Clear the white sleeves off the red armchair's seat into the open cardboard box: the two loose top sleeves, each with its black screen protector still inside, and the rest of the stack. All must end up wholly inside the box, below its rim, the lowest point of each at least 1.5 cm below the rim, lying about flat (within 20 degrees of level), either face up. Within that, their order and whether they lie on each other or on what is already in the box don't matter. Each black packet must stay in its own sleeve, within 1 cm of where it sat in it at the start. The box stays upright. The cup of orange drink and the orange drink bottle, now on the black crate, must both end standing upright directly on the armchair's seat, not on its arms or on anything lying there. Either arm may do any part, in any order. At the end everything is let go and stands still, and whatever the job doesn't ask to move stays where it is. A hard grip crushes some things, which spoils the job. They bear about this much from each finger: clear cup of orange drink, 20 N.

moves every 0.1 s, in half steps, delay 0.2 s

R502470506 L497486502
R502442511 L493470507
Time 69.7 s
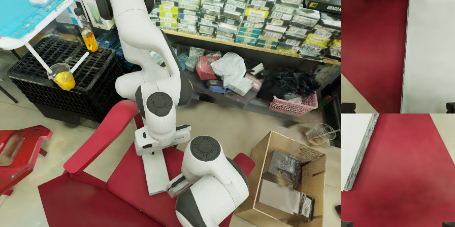C557 R521671291500600500582500557078e589587198 L496670319502600497405501469078e459587432

R505438511 L491468508
R510408515 L484448515
R515386519 L478434521
R525364524 L472418523
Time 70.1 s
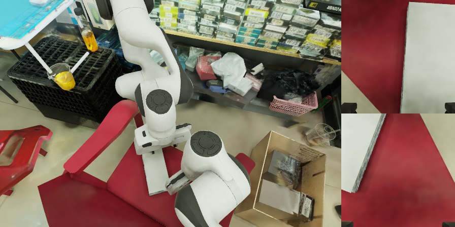C557 R520663293499600501582501557078e589587197 L496666319502600496405501469077e459588433

R534354531497500495500 L469408525
R557360537494504490500 L469406522501504502500
R575368542491506487500 L468406521502506503500
R585398543490506485500 L470408512504512502460
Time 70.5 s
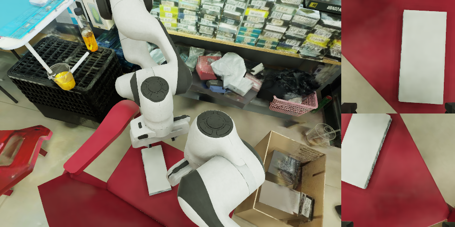C557 R523643296499600500583501556078e590588196 L493654322503600496405502470077e457591438

R586424545487508484500 L473408506505520504460
R586448542486508483500 L479418497507528503460
R585460540484508482500 L486428493508532505472
R589470538483508480500 L491440487508534505494
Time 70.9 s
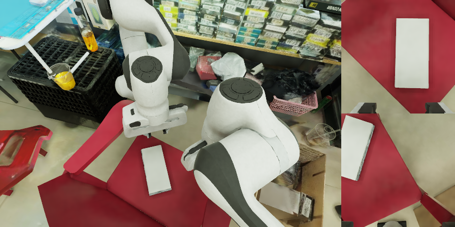C557 R535629301504600497586498552078e589587198 L490640323503600495403502477021e458592441

R591472539483508480500 L496450483510534505500
R593476538485510481500 L500456481510534505500
R595476536485510481500 L501460480511532502500
R594476535484510482500 L504466483511528502500
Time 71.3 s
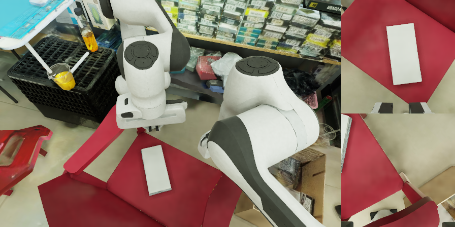C557 R548625306511599491588494547078e586585201 L488632321502600495400501492013e460591440

R595476534484510482500 L504472488510524501500
R595476534484510482500 L505482492508516502500
R595476534484510482500 L505490497507512500500
R594476535484510482500 L507496500507508500500
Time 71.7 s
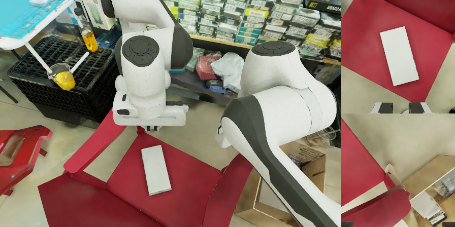C557 R561622310518597485590490542078e584583205 L488627319500600497400500503013e462589437

R594476535484510482500 L507500503507506500500
R568482528486506485500 L507500503507504500500
R561484525485506488500 L507500503507504500500
R555484522486504490500 L506500501504504500500
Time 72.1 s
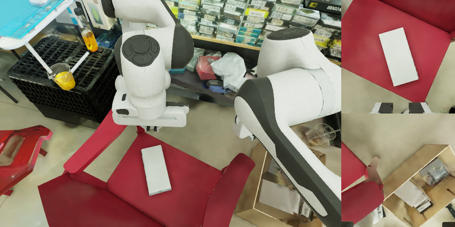C557 R574619314524595479592485537078e581582210 L488627319500600498400500504013e463588436

R555484519488504489500
R547486517489504490500
R542488513490504492500
R536488512490502492500
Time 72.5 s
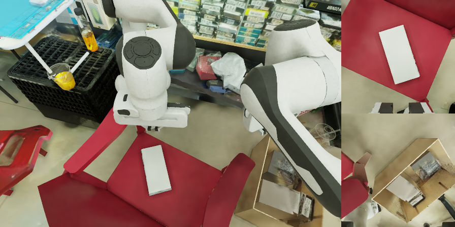C557 R581617317527593474592483534078e580581215 L489627319500600500400500506013e464588435

R534490512491502494500
R533490510491502494500
R530492509491502494500
R529492508491500494500
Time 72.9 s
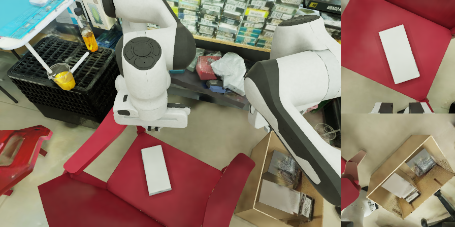C557 R585616318528592473592481533078e579580217 L489627319500600500400500506013e464588435

R529492508492500495500
R523492506492500495500
R519494504493500497500
R514494503493500497500
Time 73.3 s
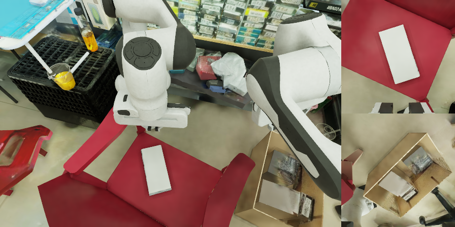C557 R587616319530591471593480532078e579580218 L489627319500600500400500506013e464588435

R513496501493498497500
R511496502493498497500
R511496502493498497500
R509498503
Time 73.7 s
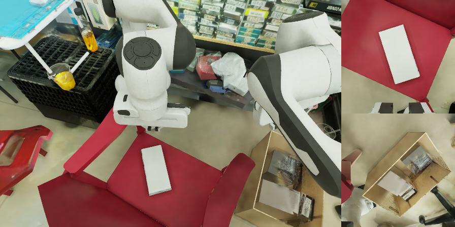C557 R588615319530591471592480533078e578580219 L489627319500600500400500506013e464588435

R507498503
hold
hold
hold
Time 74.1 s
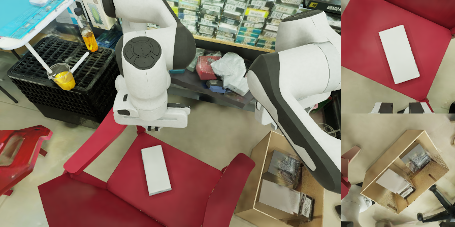C557 R589615319531590468592480533078e578580220 L489627319500600500400500506013e464588435

hold
hold
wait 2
L498512494500510500532
L497522488498522501532
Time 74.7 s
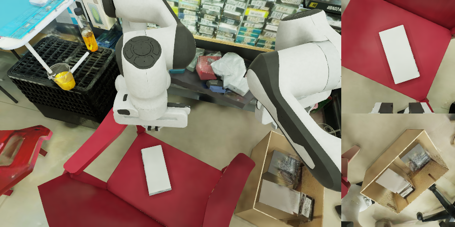C557 R589615319531590468592480534078e578580221 L489627319500600500400500506013e464588435

L497536476497536502521
L496546467495546503500
L497554462494550506500
L497556459494552506500
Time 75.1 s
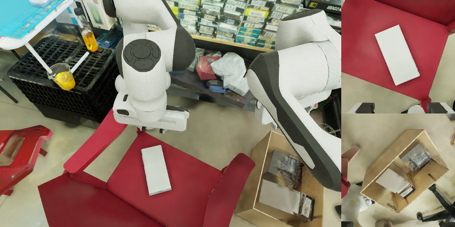C557 R589615319531590468592480534078e578580221 L488629317499600499402500520046e465588435

L496556457493554504500
L496554457493554504500
L496554457493554504500
L496554457493554504500
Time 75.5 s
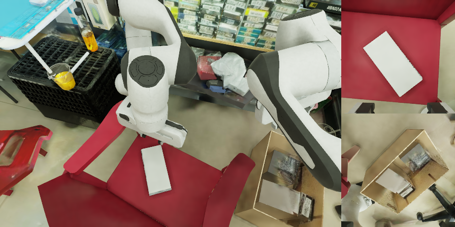C557 R589615319531590468592480534078e578580221 L487637313496600497411498545046e469587433

L496554457493554504500
L496554457493554504500
L495554458493554504500
L495554458493554504500
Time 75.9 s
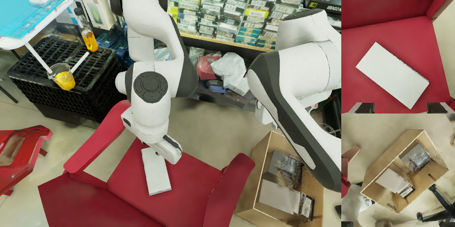C557 R589615319531590469592480534078e578580220 L486644308493600496426497567046e473585429

L495554458493554504500
L496552460493550504500
L497540466495538503500
L497534469495532503500
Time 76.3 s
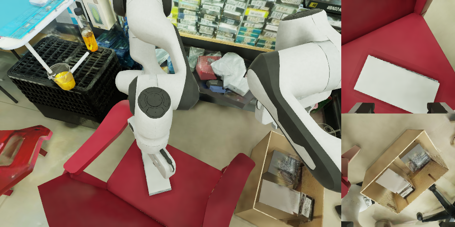C557 R589615319531590469592480534078e578580220 L486651303490599496447498585046e476584424

L496530472495528503500
L497528473495526503500
L497526476498522504500
L496522479498516504500
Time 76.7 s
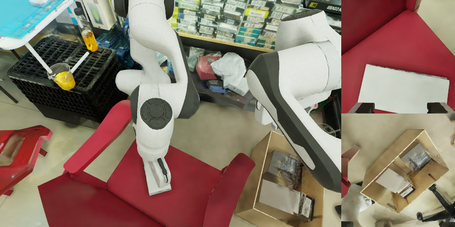C557 R589615319531590468592480534078e578580220 L486655301488599496461499592046e478583421

L496522479498516504500
L497520476496516505500
L497522476496518505500
L496518479496512505500
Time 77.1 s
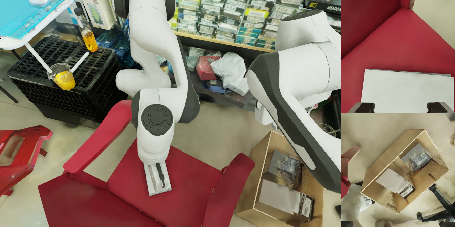C557 R589615319531590468592480534078e578580220 L485657299488599497470499595046e479582418

L495514482498508504500
L495508484
L496506486
L496504486
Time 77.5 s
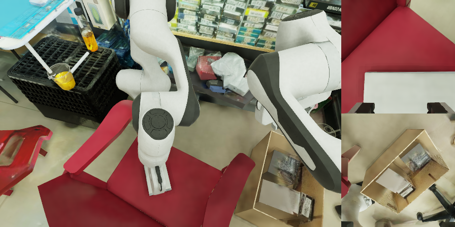C557 R589615319531590468592480534078e578580220 L485659298487599497475499597046e479582417

L497504485
L497504488
L498504489
L498502494
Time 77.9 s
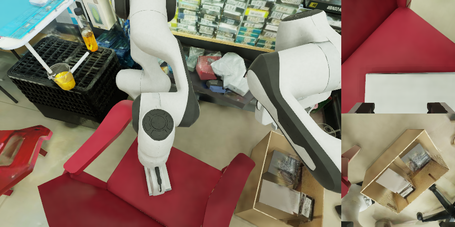C557 R589615319531590468592480534078e578580220 L485659298486599497476500597046e480582416

L500498496
L501496497
L501496497
hold
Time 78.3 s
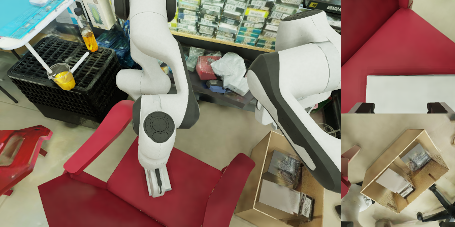C557 R589615319531590468592480534078e578580220 L485660297486599496475500597046e480582415

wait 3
L486520500
L472540497
L458558494
L449574495500498500500
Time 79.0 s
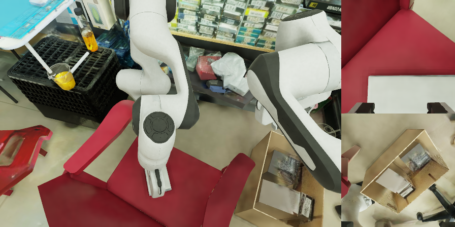C557 R589615319531590468592480534078e578580220 L484660296485599496476500597046e479581414

L447580496
L447582499499494498500
L460576500499494498500
L469572503499492498500
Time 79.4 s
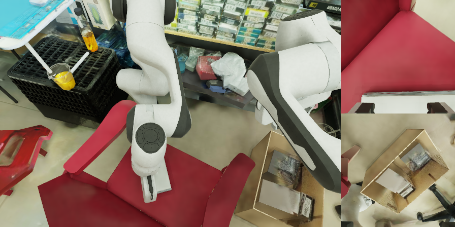C557 R589615319531590468592480534078e578580220 L477670294485599497477500597046e479581409

L482568505499492498500
L487566506499494498500
L499554510499494498500
L511544514
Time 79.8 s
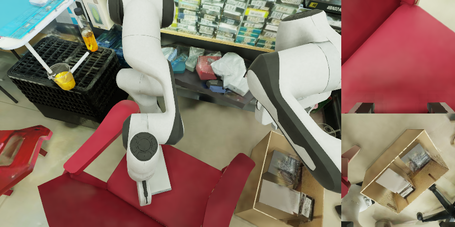C557 R589615319531590469592480534078e578580220 L474680293485599497476500597046e478580404

L527528523
L541516531
L550508537
L554504544
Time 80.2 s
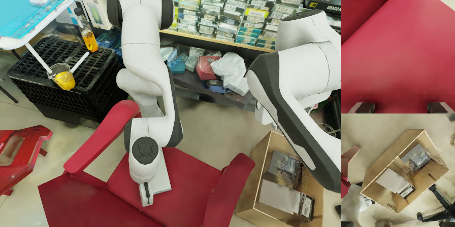C557 R589615319531590469592480534078e578580220 L476685294485599498475499597046e478580402

R481510515498500511500 L553500549
R462518529492500522500 L554500554
R442528547488502534500 L553500556
R432530560485502540500 L554500558
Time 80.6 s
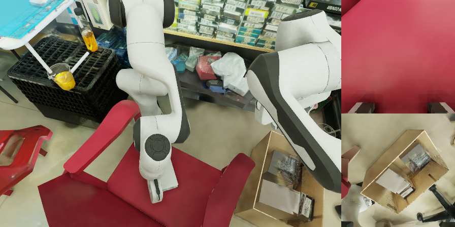C557 R588616320529590469592482534078e577580222 L484686297484599497473499596046e479580404

R431528573485502543500 L551498557
R431526578484500546500 L548498557
R431524578484498546500 L531498549
R431522578484496546500 L518498539
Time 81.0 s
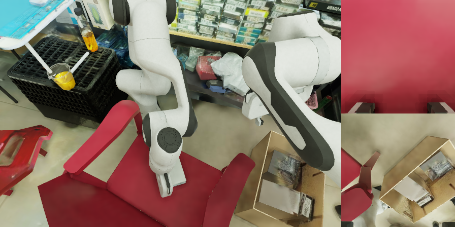C557 R577622326511592463595502532078e575580230 L492686302485599496473500596046e479580408

R430518576484496546500 L501472531
R429518574484496546500 L492444524
R430516572484496546500 L490416521502498496500
R432516568483496544500 L489396516501492494500
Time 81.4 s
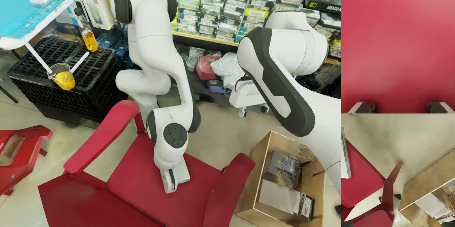C557 R567627336491590458592523531078e572581241 L493684304484599496474500597046e480581412

R453506552486494533500 L495414515501490494500
R453508549486494533500 L501414516503476491500
R449512547486494538500 L507414519507464488500
R457506540490494533500 L507430519507466488500
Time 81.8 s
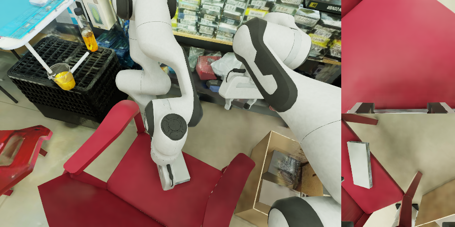C557 R558632343476585453587540529078e569584252 L491671304483598495471500596046e479582419

R454516539488494534500 L509422518509460487500
R448520538488494536500 L509416518509454487500
R456516531488494534500 L509428518509460487500
R452524529488494536500 L511420517507458486500
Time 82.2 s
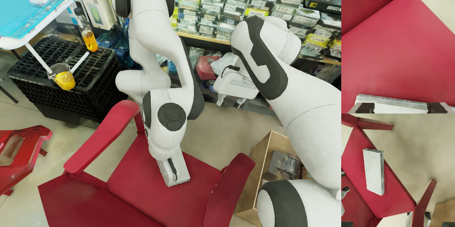C557 R551635347463578450580554526078e567586259 L491661304486599495455498589046e478583423

R448530526487492539500 L512416518507454486500
R455522522491492534500 L511428517509460487500
R451528520489492535500 L511422517509456487500
R449534516489494538500 L513416516510452486500
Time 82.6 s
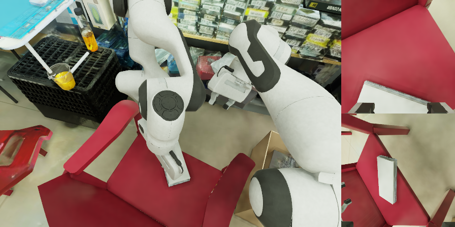C557 R545641351452569446571567523078e566589264 L492649305489599495439498579046e475584425

R455526512491494534500 L513428516509458487500
R457534507491494534500 L507420519507458486500
R455538500491494537500 L504416521509456487500
R457532497492494536500 L502422522509458487500
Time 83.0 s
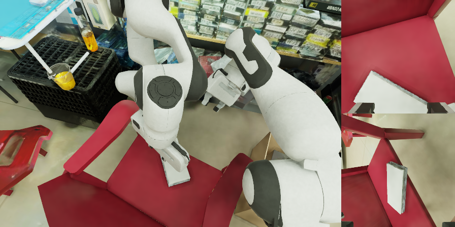C557 R538647353443560443561577520078e565592269 L492638305492600496426497567046e473584425

R459534495492494536500 L496416527509458487532
R461536494492496536500 L491412530507458488532
R458536494492496536500 L486408533507456488521
R461538492493496533500 L478406536505456490500
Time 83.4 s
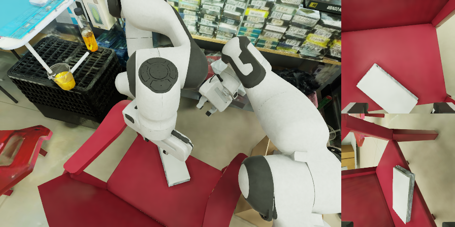C557 R533654352436549441550585517078e564594273 L491627307495600498415497553077e471584425

R462538489494496532500 L473406539505458490500
R464538488494498532500 L467408541505460492500
R471526492497498528500 L473428536503466493500
R471528492497498528500 L471430536504468495500
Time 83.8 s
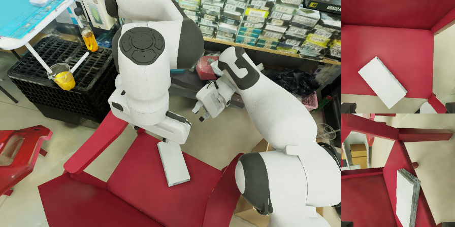C557 R528661350431539438539591513078e564597275 L487613310498600499407499538078e469584426

R471530492497500528500 L466428539502468496500
R467534490498500530500 L460422542502466496500
R472528494497500525500 L466434536502470496500
R472530494497500525500 L464432540502470496500
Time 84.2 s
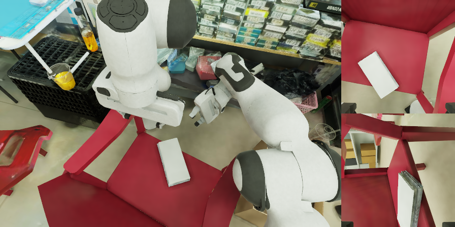C557 R525666348428530437531595510078e563598277 L482603314498600499404499527078e467584427

R472528494497500525500 L466434539502470496500
R474528493497500525500 L464436537503470498500
R475524495499500524500 L468440535502472496500
R480518499500500522500 L475454528502476496500
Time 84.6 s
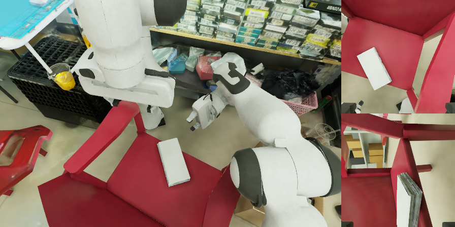C557 R522672346426523437523597508078e563600280 L477594318499600499401499517078e466584427

R481514500501500521500 L480462525502478496500
R484510501500500519500 L482470521503480498500
R484510501500500519500 L486474519503482498500
R484508501500500519500 L486476516503482498500
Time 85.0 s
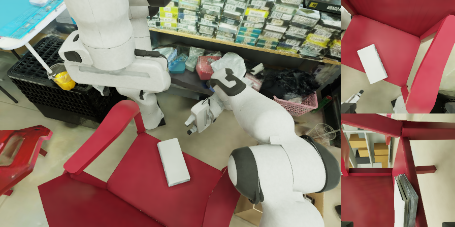C557 R519676344425518436518598507078e562602281 L473587321499600498401499511078e465584427

R487508501500500519500 L488478515502484496500
R487506501499500517500 L490480514502484496500
R488506503499500517500 L490480514505484497500
R488504503499500517500 L490482514505484497500
